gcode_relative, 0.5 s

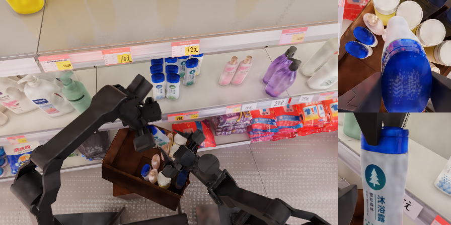R 277 -78 121, 75 63 -19, 66 -69 30, 76. L 316 -4 137, 0 -31 -95, -97 -23 7, 29. Camera 56 -58 781, 45 -3 -89, -6 -100 1

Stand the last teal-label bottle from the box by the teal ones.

T1 G91 G1 X-7.4 Y9.3 Z1.0 A-1.4 B-0.1 C1.1 S80.3
T2 G91 G1 X-3.7 Y1.2 Z12.0 A-0.3 B3.1 C18.2 S17.8
